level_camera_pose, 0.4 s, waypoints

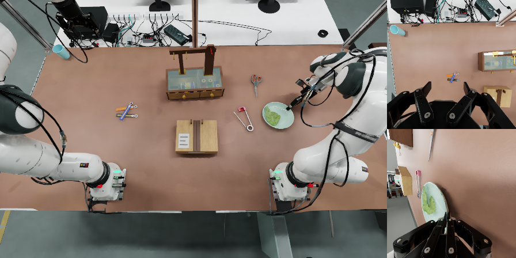R 623 1004 540, -57 73 -38, 64 68 36, 6. L -487 556 677, -2 100 6, 100 2 -1, 88. Camera 1027, -1 93 37, 100 1 0
R656751385443573462564568536006 L378639419498600506600502499088

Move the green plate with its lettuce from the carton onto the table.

R654751386442573465563568537000
